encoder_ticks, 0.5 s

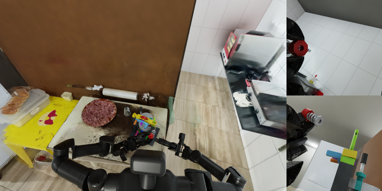R joints -9 -65 42 -111 -112 20 54, 330 -82 246, 21 90 38, 39 27 -88, 64. L joints 107 111 73 -130 -3 -27 33, 304 -14 346, 27 -90 33, -50 -43 -75, 31. Camera -121 26 1207, 68 1 -73, 4 -100 2
1941,1312,2523,783,769,2278,2664,64,3268,3316,2881,572,2009,1739,2421,31

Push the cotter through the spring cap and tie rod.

2020,1238,2487,701,770,2170,2557,64,3174,3286,2900,560,2216,1729,2210,0
